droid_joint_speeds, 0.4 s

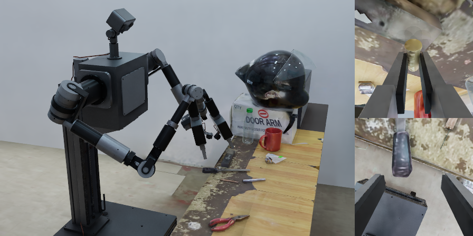R joints 150 -98 -122 -91 28 129 27, 511 -56 98, 23 9 -97, 37 -93 1, 45. L joints -124 -95 153 -105 0 126 90, 576 170 55, 40 23 -89, -51 86 -1, 9. Torso joints 492. Base. Camera 985 -1622 857, -33 88 -34, 93 36 0

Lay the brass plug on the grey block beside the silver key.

[0.00, 0.00, 0.00, 0.00, 0.00, 0.00, 0.00, 0.47, 0.03, -0.04, -0.02, 0.01, 0.06, 0.01, 0.04, 1.00, 0.000, 0.000, 0.000, 0.000]
